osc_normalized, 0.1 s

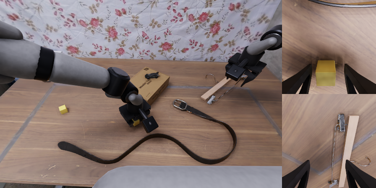R 495 -324 151, 6 -7 -100, 77 64 0, 54. L 384 76 19, -1 0 -100, -57 82 1, 48. Base. Camera 66 61 503, 70 -1 -71, 0 -100 2

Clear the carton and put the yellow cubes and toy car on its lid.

[0.000, 0.000, 0.000, 0.000, 0.000, 0.000, -0.21, 0.003, 0.004, -0.004, 0.000, 0.000, 0.000, -0.06, 0.000, 0.000, 0.000]
